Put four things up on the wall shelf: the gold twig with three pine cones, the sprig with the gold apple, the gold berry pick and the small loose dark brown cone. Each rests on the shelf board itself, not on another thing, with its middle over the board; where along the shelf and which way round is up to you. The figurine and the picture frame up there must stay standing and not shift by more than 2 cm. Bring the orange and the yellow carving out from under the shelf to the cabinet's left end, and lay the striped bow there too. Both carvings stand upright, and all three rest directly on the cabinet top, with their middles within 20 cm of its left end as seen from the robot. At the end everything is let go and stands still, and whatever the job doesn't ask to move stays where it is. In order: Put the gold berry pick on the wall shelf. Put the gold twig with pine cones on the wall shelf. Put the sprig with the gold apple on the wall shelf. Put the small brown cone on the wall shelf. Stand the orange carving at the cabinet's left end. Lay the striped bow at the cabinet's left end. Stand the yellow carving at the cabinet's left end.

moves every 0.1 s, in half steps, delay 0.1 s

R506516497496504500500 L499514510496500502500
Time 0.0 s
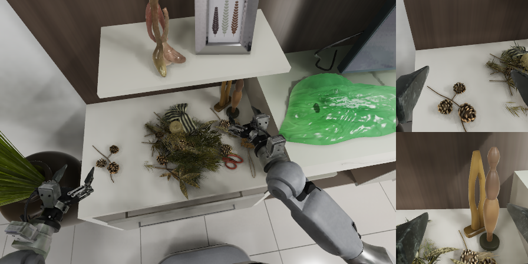C561 R537663366473525593596498529088e619677235 L406669316510529595599499490088e418677160

R513530491494506499500 L500528520490502501500
R518558482486510501500e521480494 L500550538484504502492e417468528
R526576479482516500500e524474496 L497564552480504502492e393456541
R529586475480516496500 L498580556474506503488
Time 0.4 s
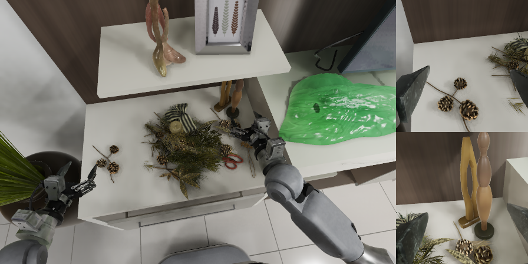C561 R541670364479531593598500522088e620676234 L405676321511537592599500489085e409674165

R527592473480516498500 L498582558472506503492
R531598471478518498500e505494492 L498580562474506503488e405460587
R531600471478518500500e512488501 L497580564474506503492e396434592
R531588475480516498495 L494580558473504505489
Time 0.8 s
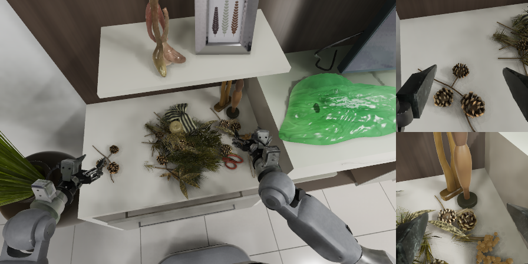C561 R548688359491544590600501509088e621676232 L406692332514553583599499484072e390667180

R529582477480516498495 L493574554475504506493
R524574478482514498495e501498506 L495564546478504504491e441442588
R520566480486512499500e509490511 L492556541481504504495e451442581
R519548488490508497500 L493544533485502505494
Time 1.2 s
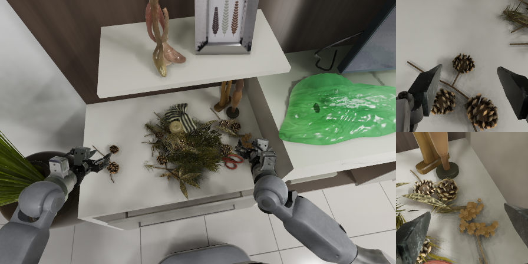C561 R554704354501555584600501498084e621676232 L405705342515567573598499481061e376656197

R513540489490508499500 L493538527488502503500
R509522495494504499500 L496518518494502501500e489482533
R498508498e507492509 L495506506e493484513
Re509490509
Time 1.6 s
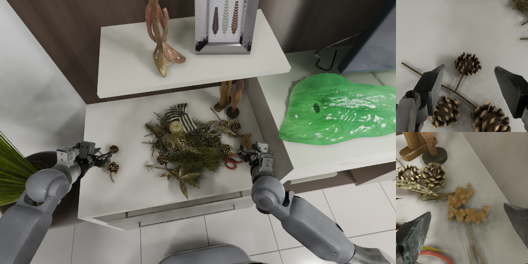C561 R556711353505559581600500494083e621676232 L405711346515572568598499480057e372651206

hold
hold
hold
R501510512 L501514508
R502524520502498500500 L504528517
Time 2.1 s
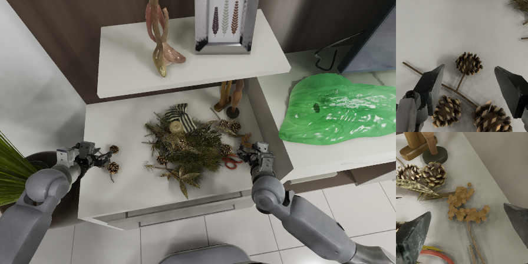C561 R556711353505559581600500494083e622675234 L404712346514572568598500480057e372651207

R503540532 L509548525
R504552537500496500500e504494522 L511556529e504514537
R504548537e504494524 L507554527e500502536
R509542531 L502548522
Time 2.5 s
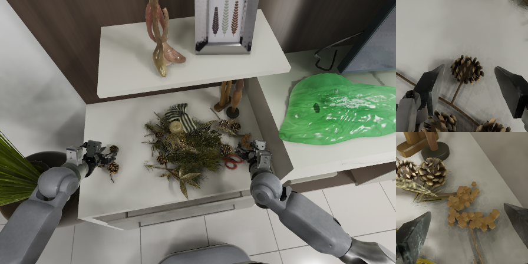C561 R556718359503558581600501496083e621675236 L407720351515571569598499480057e374655211

R504534524 L500538518
R500530518 L505532515
R499516510500500500460 L499516508498498500460e496490516
R500506504500500500460 L500506504498498498460e493484509
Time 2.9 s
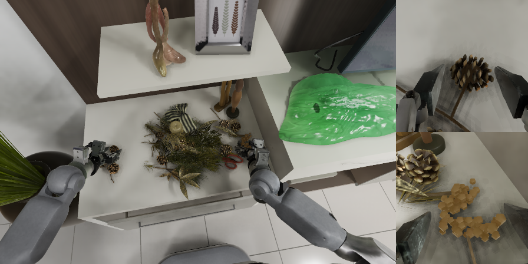C561 R557725363503558581600500496079e620676238 L407727354514572568598499480052e375657215

R500500502500500500460 L496500502500500500460
R500500502500500500460 L500502500500500500471
R498500500500500500460 L500502498500500500474
R498500500500500500460 L500502500500500500474
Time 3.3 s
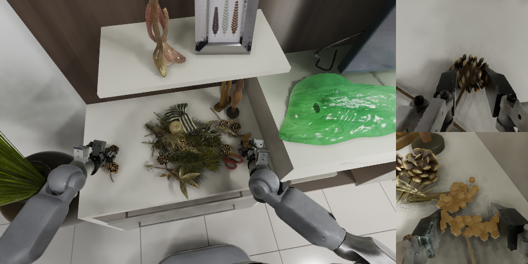C561 R557725364503558581600500496057e620676239 L407727355514572568598499481028e374655216

L500500500500500500474
R500484500 L500484500
R500470500 L500468500
R498442502498496500490 L508436499
R496424500498494500490e526466525 L514416497502496500490e480458500
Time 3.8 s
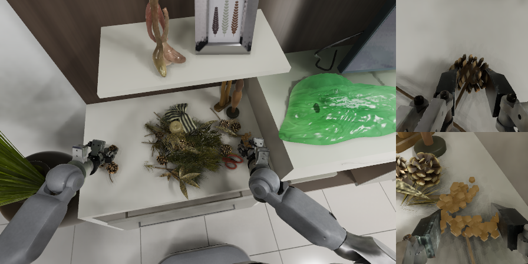C561 R556722363503560580600500497057e621675240 L407724354514573567598498481028e373654216

R494406503496490500490e535452536 L529408493504494500490e482456500
R488406501492486499490 L539412488502494502490
R491418505496488498490 L542434486500496500490
R495436506500492498490e529448535 L531442495504498500490
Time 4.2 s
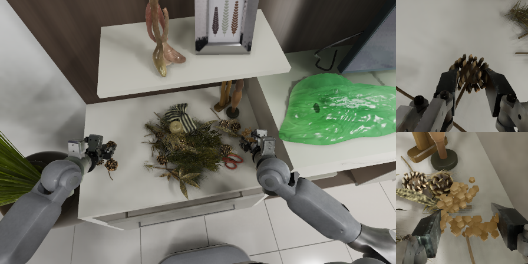C561 R554707362497564577600500504057e626668245 L412709351510573568599499486027e371648216

R498470502e524458525 L514470497e492478503
R504484504 L508488499e494484503
hold
hold
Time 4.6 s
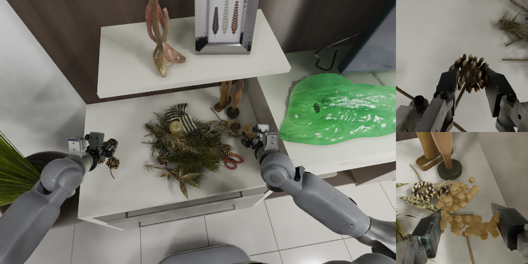C561 R554702363495564576600499507057e629662249 L414704351510572569599499487027e370645216

hold
hold
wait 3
R496480500496496500490 L508482497500498500490
R492462497494492499490 L517466492500494500490
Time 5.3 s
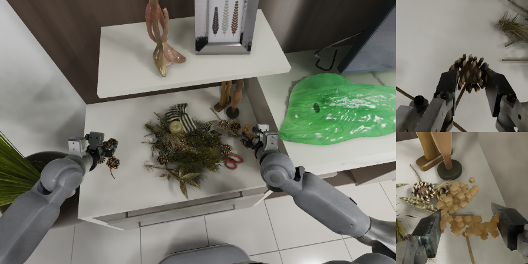C561 R553702362495565576600499507056e629661249 L414703351509572569599499488027e369644216

R490420501494488499490e522442538 L533432487502492500490
R486400499490484499490e525426549 L544412480502492500490e486452521
R491378507494484495490 L550398481502494502490e487448527
R489378505496486498490 L546398483502494502490
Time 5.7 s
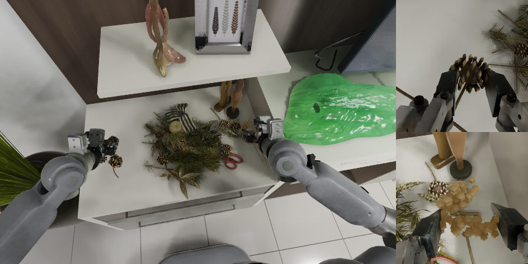C561 R550689360488572569599500517056e632651256 L420691347505572569600498495027e368639219

R491386505500490498490e525392535 L541402488
R499392506504492496490 L537406492502498500490
R498400504504494498490 L529410493502496502490
R498404502506496501490 L529412495
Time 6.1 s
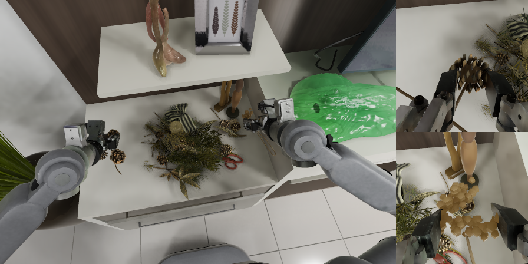C561 R548669359483573566597501524056e636634262 L427672344502573569600498499027e367631225

R500404502508498501490 L528412497
R498404500508498499490 L522410500504500502490
R498398498508500499490 L522404500
R500392498510500501490 L524400500
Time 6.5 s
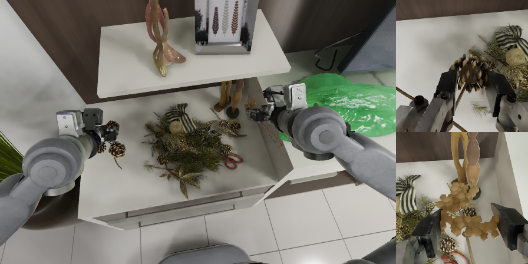C561 R547651358482571568597501526056e637621263 L432655342501573569600499500027e367623232

R500390500512500501490 L518396504
R502390500512502501490 L516396506
R502398504512502501490 L514404505
R499408508510500501490 L513412507
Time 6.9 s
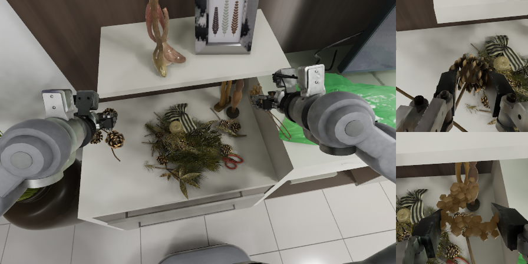C561 R547631358481567572597500525056e638610263 L437637342501572569600499499027e369611238

R503424512508500501490 L509426511
R508432517508500501490 L506434517
R514446524506500501490 L506446525
R519452532506502501490 L503450532
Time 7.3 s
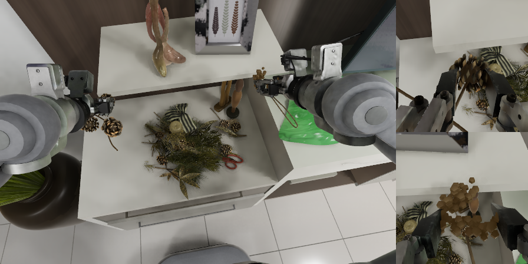C561 R547618360480563575597501525056e637599260 L440623344501572570600499499027e371598240

R526460543506502501490 L500458540
R523468549 L495460546
R533482566504502498490 L491474567
R540490580504504498490 L487482587
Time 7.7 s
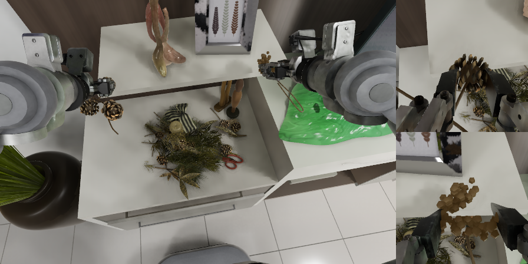C561 R550611368479560577597501526056e636588256 L442615352502572570600499498027e376582240

R538506596 L481498603
R531512606500502500490 L477502610
R521524609 L476510612
R509530605e457458550 L477512610
